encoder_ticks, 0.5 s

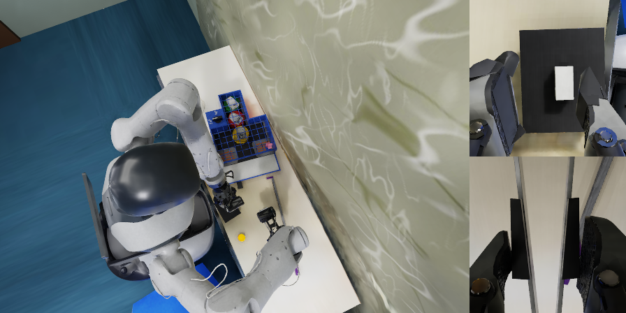R joints 67 -63 -78 -105 -12 -49 18, 391 -268 154, -1 9 -100, 99 10 0, 44. L joints 121 94 -129 -129 -40 4 16, 249 -87 128, 13 -63 -77, -98 -20 0, 34. Camera 227 -186 1360, 9 23 -97, 94 -33 1
2809,1333,1160,856,1913,1492,2252,44,3430,3117,582,579,1591,2088,2225,34

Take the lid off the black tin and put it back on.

2809,1333,1160,856,1913,1492,2252,33,3540,3185,585,619,1582,2165,2218,32
